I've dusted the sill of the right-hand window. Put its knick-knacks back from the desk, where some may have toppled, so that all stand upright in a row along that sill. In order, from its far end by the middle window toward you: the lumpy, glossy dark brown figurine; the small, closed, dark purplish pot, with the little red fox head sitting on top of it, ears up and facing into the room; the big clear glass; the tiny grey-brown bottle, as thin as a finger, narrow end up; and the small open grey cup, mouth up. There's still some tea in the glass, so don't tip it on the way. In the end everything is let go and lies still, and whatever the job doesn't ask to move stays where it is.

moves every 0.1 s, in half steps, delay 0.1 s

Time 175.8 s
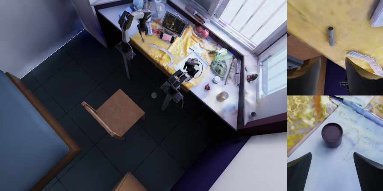C573 R622897451519537591598501479080 L505899537498599487598505522045

R504526530 L493530496
R509536541 L485546490
R513542548495506504500 L479562480493498505500
R521538550495508504500 L474570472491498509500
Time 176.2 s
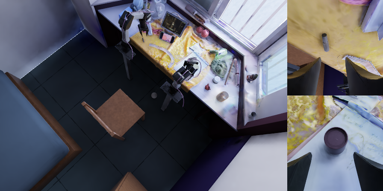C573 R620901456516536592599500483080 L507901539502600492598500522045

R531524553499510502500 L475570471488500509500
R536516556503510499500 L476564469487500511500
R531506539503510499500 L479546471488500509500
R526498523501510498500 L479532472488500509500
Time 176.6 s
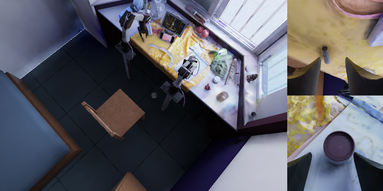C573 R621908463515538591599502483080 L507909539502600492598500522045

R525488516504508497483 L480524473491500509477
R525484516504506497483 L482522474491500509477
R524486515504506497490 L482522474491500509487
R522486514504506497500 L482522474491500509500
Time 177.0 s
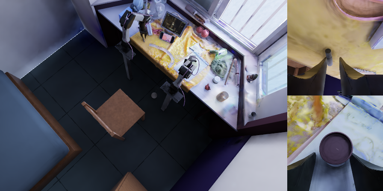C573 R622909464517538591598501481064 L506910538502600491597500522022

R516492509 L485518481492500507500
R510496503 L492510489
R505498503500502500460 L496504495499500502478
R504500502500500500460 L497500496500500500478
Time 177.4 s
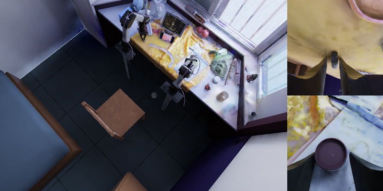C573 R624907465519537591598501479057 L504912536499599487597504523017

R502500501500500500460 L498500499500500500489
R500500500500500500460 L500500500500500500489
R500500500500500500460 L500500500500500500489
R500488500 L500488500
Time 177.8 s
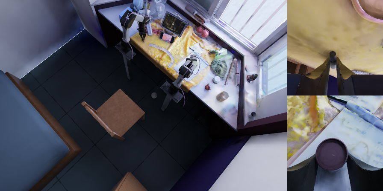C573 R624907466519537591598501479051 L504913535498599487597505523011

R500478500 L500478500
R501452498 L503452504
R500426500 L507426508
R504402505507498492490 L518408521509500491490
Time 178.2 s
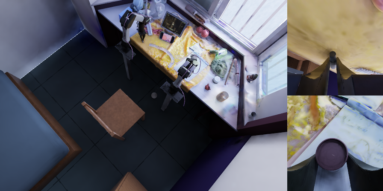C573 R623906464518542589598504479051 L502910533495598483597509523011

R511386513510498490490 L522402526513500489490
R511402513512498491490 L520422522510500490490
R509422509512500491490 L516438520509500491490
R504450505508498493490 L514458517508500493490
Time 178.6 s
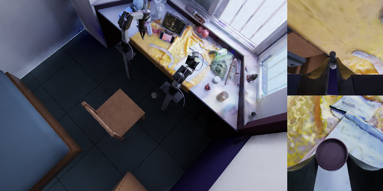C573 R623894465518541589598503479051 L503898534496599485597507523011

R503466504506498494490 L513470514507500495490
R504470505506498494490 L513476514507500495490
R504470505508498493490 L513478514507500495490
R504470505508498493490 L513478514506500494490
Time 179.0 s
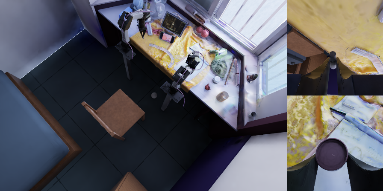C573 R623893465518541589598504479051 L503897534496599485597507523011

R502470505508498493490 L513478514506500494490
R502474505507498495490 L510482510506500494490
R502482505505498496490 L504488505
R500490504 L501494503
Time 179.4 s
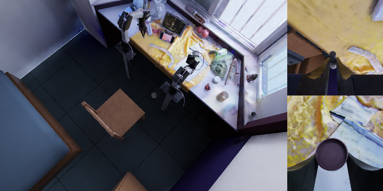C573 R624890465519539590598502479051 L504895536498599487597505523011

R499494502
hold
hold
hold
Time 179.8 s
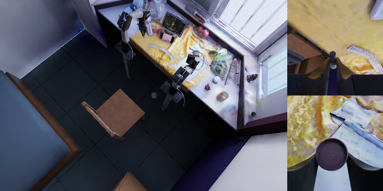C573 R624889466518538591598502479051 L504894536499599488597504523011

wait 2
R513498493500504500490 L509498496504508497490
R525496484500510500490 L516496491505516496490
R547494468500518500490 L533492481509528491490
R563494455500524500490 L545488476514538487490
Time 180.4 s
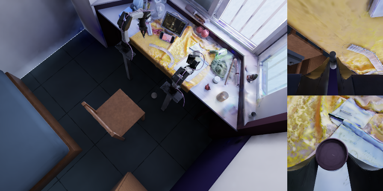C573 R626888465520537591597501478051 L506894535499599488598503520011

R571496448499526502490 L551488473518544484490
R571498448496526503490 L551488473518546483490
R570498447496526503490 L551490473518548483490
R570498447498526504490 L551492473518548483490
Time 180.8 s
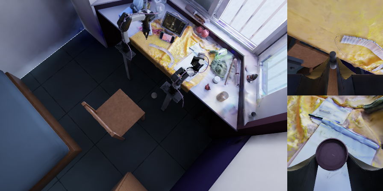C573 R637886457534536587593501463051 L514892530506600496600494497011

R570500447498526504490 L554492472518548483490
R568502446497526505490 L555492470519546481490
R568508446496526507490 L556492471519546481490
R569514444496528507490 L556492471519544481490
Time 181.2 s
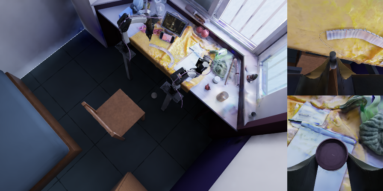C573 R649882449547534581587499451051 L524891524517599501595484472011

R569520444495528509490 L556494471520544479490
R572520443497530510490 L559496471520544479490
R574518442497532510490 L560498469523544478490
R575518441497532510490 L561500467523544478490
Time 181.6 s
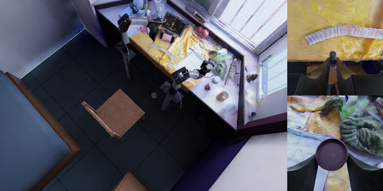C573 R660881441557534575580498440051 L535889518531595504583475450011

R576518439496534512490 L561504467523542478490
R576520439498534512490 L559508466522540480490
R574520438498536512490 L560514464524540481490
R574524435498536512490 L560522464523538483490
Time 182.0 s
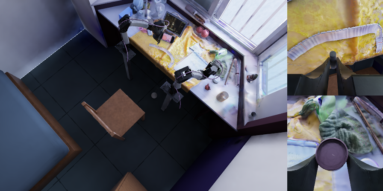C573 R672879433567534566571498429051 L548886511549587504564467430011

R574522435498536512490 L561526463523536483490
R575524433500536513490 L560528464524534481490
R575524433501536512490 L558530463524532481490
R575526433501536512490 L556534464526532482490
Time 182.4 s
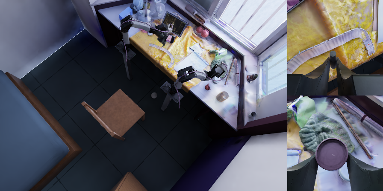C573 R684877425576533556560498420051 L561885503564577501543465417011

R573526433501536512490 L552542462525530484490
R573524433501538512490 L552546462525528484490
R571524432500538513490 L551548464525526484490
R574526431501538512490 L551550464525524484490
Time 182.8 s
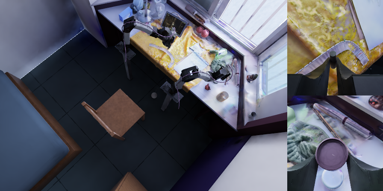C573 R696875417583533544548498412051 L574884496577563497523467408011

R575526429501538512490 L550552463525522484490
R573530428501538512490 L552550462525520484490
R571528427501538512490 L554548463526518482490
R571528427501538512490 L560542464525518479490
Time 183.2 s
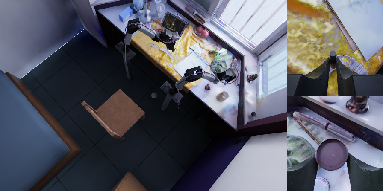C573 R708874409589534532534499406051 L585887488585551491506473404011

R571528427503538511490 L565534464524516477490
R571528427501540510490 L570526463523514474490
R569532426503540511490 L569526460524512472490
R569532426501540510490 L569528460523512474490
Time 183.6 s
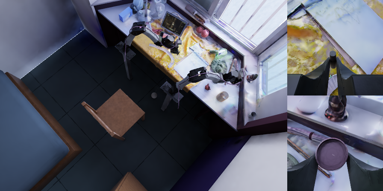C573 R720872401592534518520499402051 L597889481592537487493482402011

R570534424501538510490 L569532465522510476490
R572534425501538510490 L571532466521508477490
R573536428501536510490 L570534467521506477490
R575542433502534508490 L572536468518504483490
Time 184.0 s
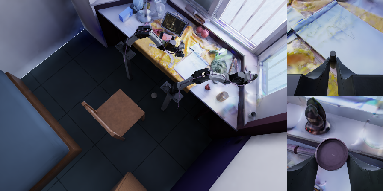C573 R732871393594535505506499400051 L610890474596522483484491402011

R575548441502530508490 L574540472517502486490
R575554445501526510490 L574540476514500487490
R549554456501522510490 L549534485511498492490
R542556464502518508490 L540538490509498496490
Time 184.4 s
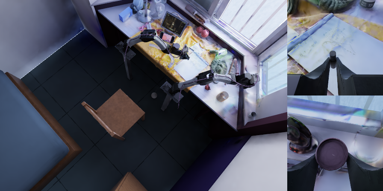C573 R745872387594535496496499400051 L622892469597514481481498402011

R540554467502514508490 L541536492507498499490
R543556471502512508490 L541542491506498501490
R527560471501512510490 L523546494505498503490
R514568474501512510490 L513552498505498503490
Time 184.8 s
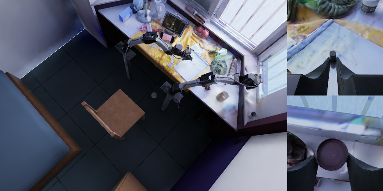C573 R752873386594534494494500400051 L629893467597512481481499402011

R509568475501512510490 L507554499505498503490
R508566477501510510490 L507552499505498503490
R505566478501510510490 L504552500505498503490
R502566479502510508490 L503546499
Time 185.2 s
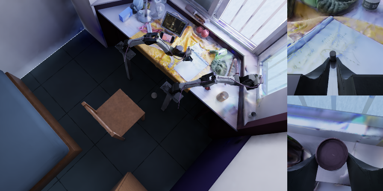C573 R754877385593535494493499400051 L630897467597513481481499402011

R501566478502510508490 L503544499
R499570477502510508490 L500546500
R496582478502510513490 L500548500
R494588478501510514490 L500544500506498501490
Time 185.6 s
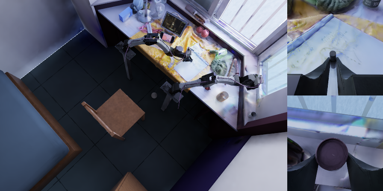C573 R755876385595532494493500400051 L631899467597513481481499402011

R492592477502510517490 L500540500505498503490
R491590479502510517490 L500532500
R491590479502510517490 L500528500
R489588478502510517490 L500530500
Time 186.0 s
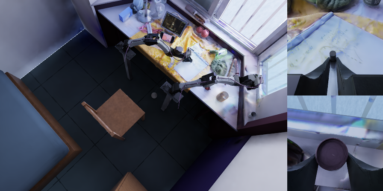C573 R756876385595531494493500400051 L631901467597513481481500402011

R489588478502510517490 L498530499
R493578480500508516490 L498528499
R494548485500506509490 L498518499
R497514494 L497516501
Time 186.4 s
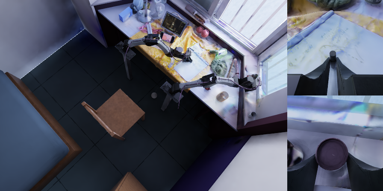C573 R755885383592537491490500400051 L631902467598513482481501402011

R496510495 L497516501
R495510497 L497516501
R495510497 L497516501
R495510497 L497516501
